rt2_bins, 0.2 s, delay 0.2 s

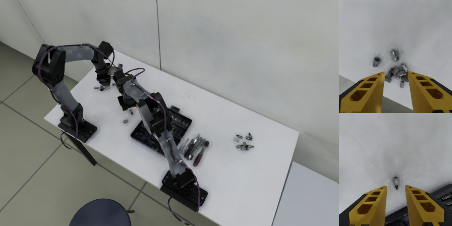R 210 131 46, 6 17 -98, 80 -60 -5, 32. L 288 335 57, 14 1 -99, -84 -53 -12, 41. Camera -239 -376 1035, 45 27 -85, 51 -86 0

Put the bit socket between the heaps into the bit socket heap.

0 128 128 128 128 128 128 169 128 128 128 128 128 128 143
